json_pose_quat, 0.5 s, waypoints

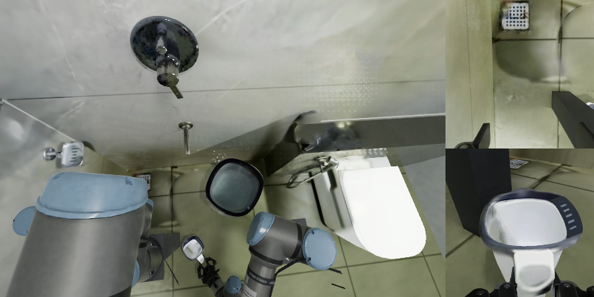R -117 105 101, 70 48 -53, 57 -82 0, 33. L 157 494 600, 0 0 -100, 1 -100 0, 87. Camera 121 26 1457, 34 -9 -94, -9 -99 6
{"right": {"position": [-0.117, 0.105, 0.101], "rotation": [0.146, -0.836, -0.259, -0.462], "gripper": 0.033}, "left": {"position": [0.157, 0.494, 0.600], "rotation": [0.001, 1.000, 0.004, 0.000], "gripper": 0.087}}

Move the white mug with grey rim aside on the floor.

{"right": {"position": [-0.117, 0.105, 0.100], "gripper": 0.058}}
